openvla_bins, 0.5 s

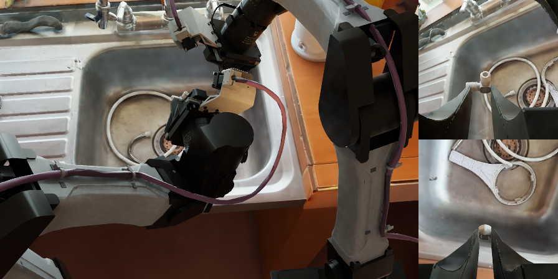R 29 -117 778, -49 54 68, -28 -84 46, 12. L -47 -62 716, -18 -78 60, 85 19 50, 18. Camera 701, 0 -50 -87

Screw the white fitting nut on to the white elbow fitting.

123 128 84 131 87 124 0 142 124 125 151 106 141 0
